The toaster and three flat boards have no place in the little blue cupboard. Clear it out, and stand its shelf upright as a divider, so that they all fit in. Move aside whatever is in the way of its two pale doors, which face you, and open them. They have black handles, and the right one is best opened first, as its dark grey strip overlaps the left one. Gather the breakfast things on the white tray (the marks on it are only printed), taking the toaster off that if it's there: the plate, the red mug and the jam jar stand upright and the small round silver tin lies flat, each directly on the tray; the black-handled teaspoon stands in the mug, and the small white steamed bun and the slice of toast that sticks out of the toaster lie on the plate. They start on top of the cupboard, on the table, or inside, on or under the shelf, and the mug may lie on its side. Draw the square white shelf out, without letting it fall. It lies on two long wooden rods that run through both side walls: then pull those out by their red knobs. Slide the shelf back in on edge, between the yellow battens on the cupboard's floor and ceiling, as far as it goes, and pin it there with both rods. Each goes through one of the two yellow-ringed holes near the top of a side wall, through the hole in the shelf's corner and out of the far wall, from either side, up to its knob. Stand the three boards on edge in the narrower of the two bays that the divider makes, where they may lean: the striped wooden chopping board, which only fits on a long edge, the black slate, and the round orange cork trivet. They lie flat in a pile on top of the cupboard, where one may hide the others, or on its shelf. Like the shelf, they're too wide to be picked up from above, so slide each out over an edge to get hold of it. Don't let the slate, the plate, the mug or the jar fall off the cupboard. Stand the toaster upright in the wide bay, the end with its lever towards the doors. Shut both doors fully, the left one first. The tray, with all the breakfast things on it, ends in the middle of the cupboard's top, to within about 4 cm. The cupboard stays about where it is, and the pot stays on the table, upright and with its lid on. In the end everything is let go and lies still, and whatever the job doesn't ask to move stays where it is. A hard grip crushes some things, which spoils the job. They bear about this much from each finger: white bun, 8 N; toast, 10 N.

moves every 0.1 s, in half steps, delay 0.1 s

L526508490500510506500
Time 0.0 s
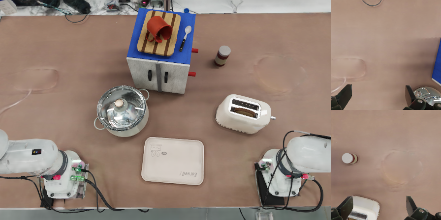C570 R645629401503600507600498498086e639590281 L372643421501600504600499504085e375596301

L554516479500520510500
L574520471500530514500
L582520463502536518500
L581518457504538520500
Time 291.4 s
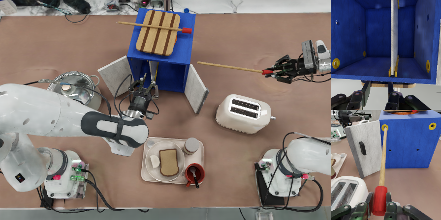C570 R616697369419557512514500599022e645590266 L484693364528501596404499528030e399594283

L492492494
L498488494
L498488496
L498490496
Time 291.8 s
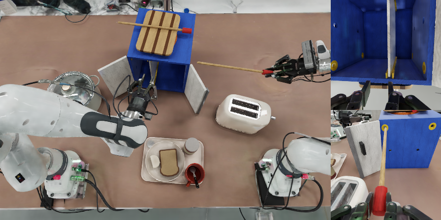C570 R616697369419557512514500599022e645590266 L483693364528501596404499528030e399594282

L498494498
hold
hold
hold
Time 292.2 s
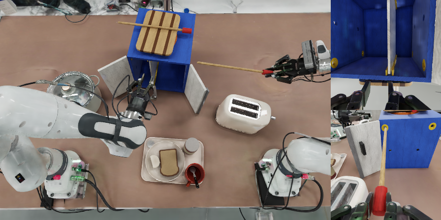C570 R616697369419557512514500599022e645590265 L482692363528500596404499528030e398594281

hold
R494500500
R488500500500500496490
R482500500
R478498500498500494490
R476498500498500494490
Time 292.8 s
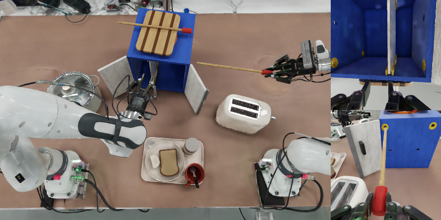C570 R614697369420559512514500599022e645590265 L482692363528500596404499528030e398594281

R476498502498500494490
R482500502
R488500500
R492500500
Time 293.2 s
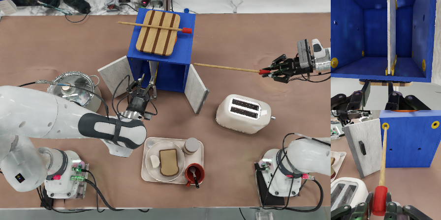C570 R612696369421560511514500599022e645590263 L482692363528500596404500528030e398594281

R496500500
R496500502
R496500502
R496500502
hold
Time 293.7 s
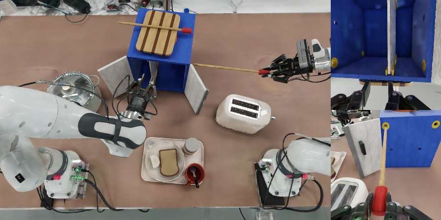C570 R612697369421561511514500599022e644590263 L482692363528500596404500528030e398594281

hold
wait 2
R496498504
R492498504
R488498504
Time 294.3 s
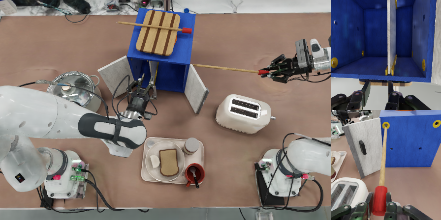C570 R611697369422561510513500599022e644590263 L482692363528500596404500528030e398594281

R484498506
R488498506
R490498504
R492498504
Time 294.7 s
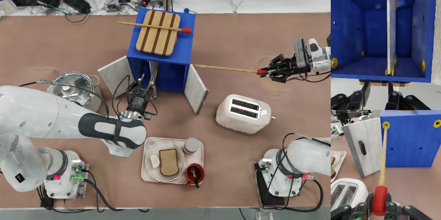C570 R610697369422562510513500599022e644590263 L482692363528500596404499528030e398594281

R494498504
R494498504
R494498504
R494500502
R496500500
